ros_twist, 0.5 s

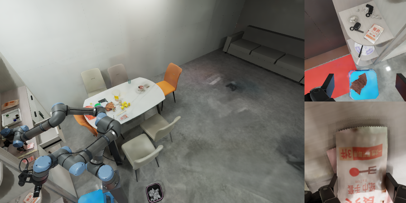R 852 -295 12, 0 0 -100, 7 -100 0, 69. L 378 363 426, 50 1 -87, -2 -100 -2, 88. Camera -242 836 1470, -21 -68 -70, -96 29 0

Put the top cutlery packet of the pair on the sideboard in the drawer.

right_twist: {linear: {x: -0.101, y: -0.129, z: 0.097}, angular: {x: 0.01, y: 0.01, z: -0.82}}
right_gripper: {position: 0.043}
left_twist: {linear: {x: 0.000, y: 0.000, z: 0.000}, angular: {x: 0.00, y: 0.00, z: 0.00}}
left_gripper: {position: 0.088}
